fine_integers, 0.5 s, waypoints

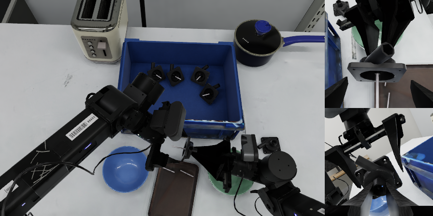R 227 -47 157, 25 96 9, 85 -17 -50, 17. L 237 -2 164, -16 -65 -74, -98 22 2, 72. Camera 41 32 776, 44 1 -90, 3 -100 0
22655,-4723,15661,-14522,-6077,-10360,1729,23725,-178,16394,15695,-19419,5814,7190

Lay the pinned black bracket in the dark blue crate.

22662,-4729,15661,-14524,-6080,-10363,0,23426,-1819,16539,13068,-16670,8194,7188
